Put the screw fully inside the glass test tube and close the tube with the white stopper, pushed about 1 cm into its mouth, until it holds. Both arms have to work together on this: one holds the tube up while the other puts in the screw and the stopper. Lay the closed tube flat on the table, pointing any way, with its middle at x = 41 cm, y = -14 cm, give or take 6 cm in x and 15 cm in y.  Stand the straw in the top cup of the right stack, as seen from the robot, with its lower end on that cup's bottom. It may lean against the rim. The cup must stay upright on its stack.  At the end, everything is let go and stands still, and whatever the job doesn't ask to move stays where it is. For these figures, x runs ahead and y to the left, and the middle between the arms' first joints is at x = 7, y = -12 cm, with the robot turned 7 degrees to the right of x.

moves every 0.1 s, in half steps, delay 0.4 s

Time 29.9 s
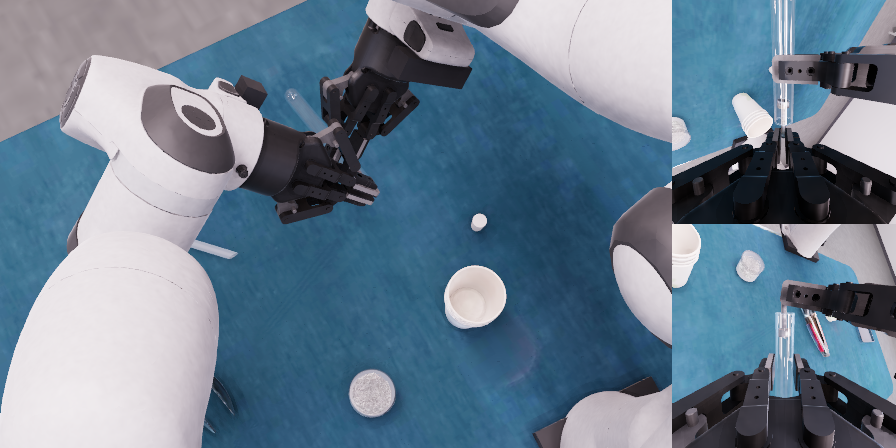C574 R500732337461569439420442485019e565621284 L507724323578562491553442562005e469616230

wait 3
L502498496500500500523
L502498496500500500523
L501498498502500501521
L501498498502498501513
hold
hold
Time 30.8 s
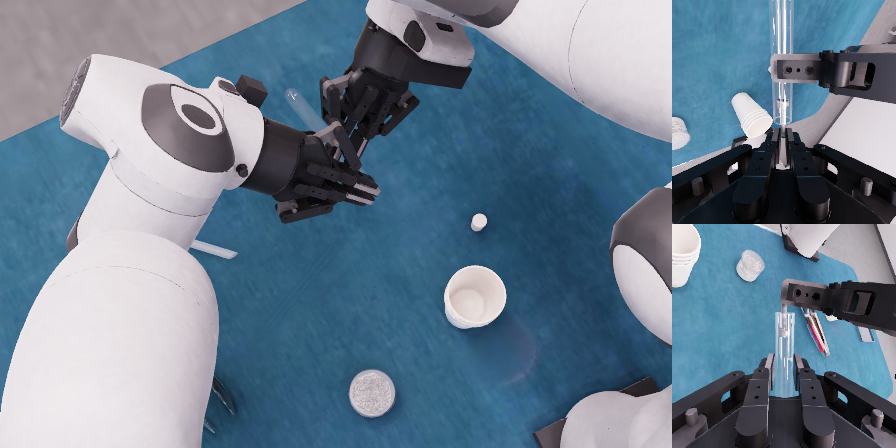C574 R500732337461569440420442485019e565621284 L507723323578562491553442562015e469616230

hold
L500502496
L500504496
L501504498
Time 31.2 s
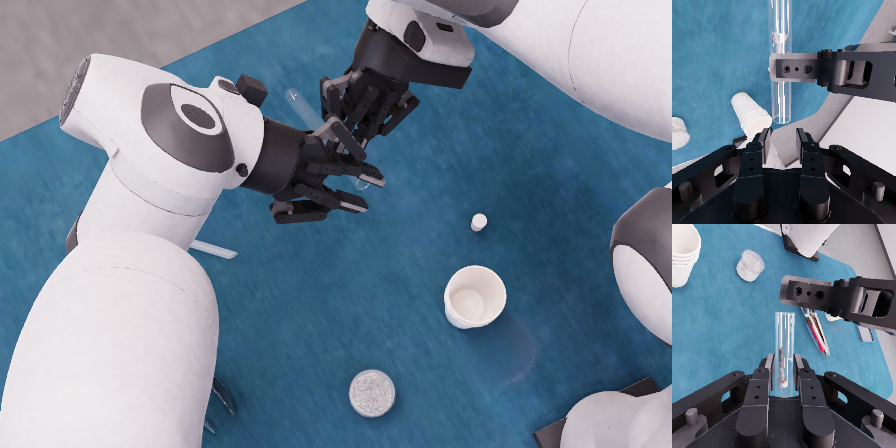C574 R500732337461569440420442485019e565621284 L507723323578562491553441561028e469616230

hold
L500502504
L495484493
L492466480
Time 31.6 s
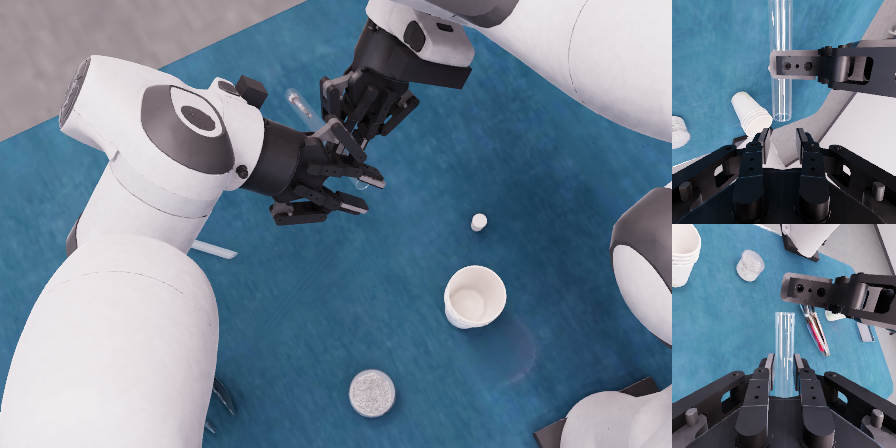C574 R500732337461569440420442485019e565621284 L507723322578562491553442562028e469615229

R520496504498500495490 L514478478502500517500
R543490509494500490490 L536494478504502531500
R587480519489502478490 L543506482504502536500
R625470525483502468490 L548510487501502532500
